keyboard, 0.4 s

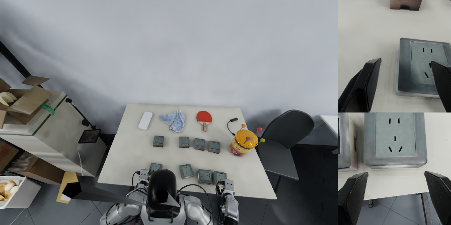R 352 969 187, 12 78 62, 98 1 -20, 62. L -140 970 292, 19 45 87, 98 -7 -18, 55. Camera 1033, 0 76 65, 100 0 0

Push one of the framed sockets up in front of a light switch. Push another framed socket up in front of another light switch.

L> d6 f4 s20 i2 e6 l5
